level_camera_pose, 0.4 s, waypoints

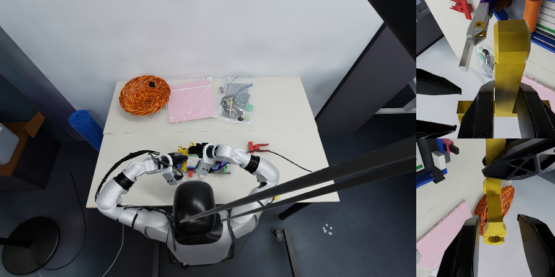R -74 793 390, -71 61 35, -67 -74 -6, 29. L -110 830 372, 63 64 44, -74 66 10, 14. Camera 1046, -1 87 49, 100 2 0
R482698347429561535433426494029 L472708343563564544426566510014

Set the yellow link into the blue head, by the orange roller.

R478702350430562536432426495028 L472707343563564544426566510000
